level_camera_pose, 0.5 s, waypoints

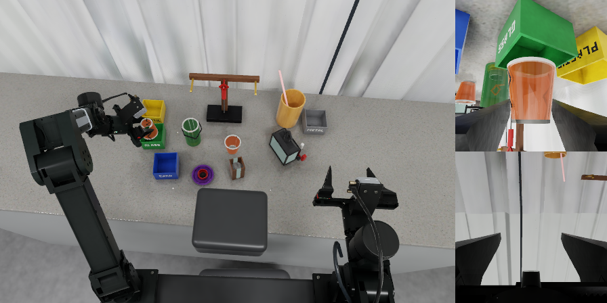R 281 618 258, 7 8 99, -100 4 7, 84. L -261 814 504, 61 68 41, -55 -2 83, 45. Camera 920, 0 89 45, 100 0 0
R570654314507508599400504507084 L435703376561568541445498583045

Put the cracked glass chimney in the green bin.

L435709377565564542446500584034
